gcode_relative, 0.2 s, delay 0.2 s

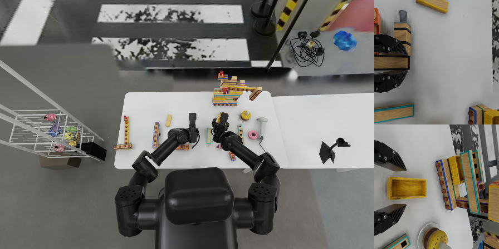R 571 -228 64, 67 -23 -71, -33 -94 -1, 69. L 511 -14 58, 47 -3 -88, -4 -100 1, 31. Camera 47 22 1337, 37 0 -93, -2 -100 -1

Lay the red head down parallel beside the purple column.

T1 G91 G1 X0.0 Y0.0 Z0.0 A0.0 B0.0 C0.0 S69.6
T2 G91 G1 X0.0 Y0.0 Z0.0 A0.0 B0.1 C-0.1 S43.5
